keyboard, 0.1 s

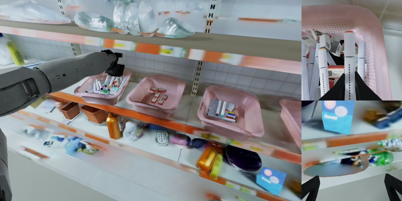R 572 747 196, 51 61 60, 82 -14 -56, 89. L -195 429 850, 7 76 65, 98 6 -17, 13. Base. Head 33 36. Camera 546, 1 59 81, 100 -1 0

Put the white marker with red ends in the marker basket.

R> x1 L> x13
